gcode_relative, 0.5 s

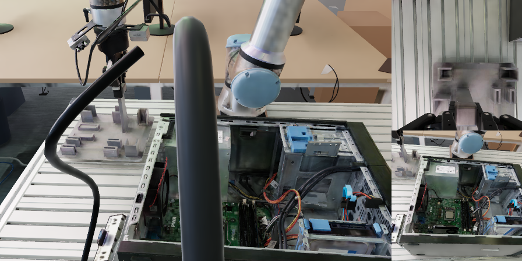R 148 -339 156, 0 0 -100, 100 -4 0, 31. Camera 916 -118 567, -82 -2 -57, -3 100 0

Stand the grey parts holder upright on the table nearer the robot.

G91 G1 X0.1 Y-0.1 Z-7.1 A0.0 B0.0 C0.0 S0.0
